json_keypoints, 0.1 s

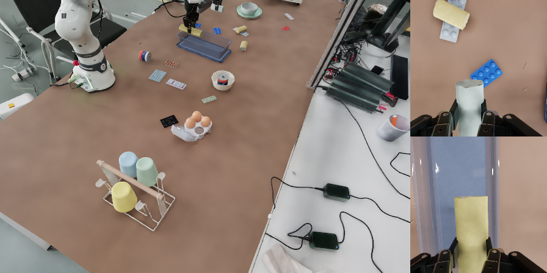R 246 -15 115, 1 -2 -100, -4 -100 2, 39. L 280 265 137, 2 0 -100, -2 -100 0, 32. Camera 884 -1138 848, -24 54 -81, 89 46 4
{"right": {"points": [245.0, -12.6, 235.2, 247.1, 14.8, 114.8, 244.8, -44.3, 115.8]}, "left": {"points": [277.8, 265.7, 256.6, 279.9, 239.3, 136.7, 280.7, 290.9, 136.5]}}

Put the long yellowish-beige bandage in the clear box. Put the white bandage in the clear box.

{"right": {"points": [251.2, -3.2, 195.1, 251.2, 6.4, 75.1, 250.4, -13.6, 75.2]}, "left": {"points": [271.5, 232.3, 253.7, 271.1, 222.4, 133.7, 271.3, 242.6, 133.7]}}
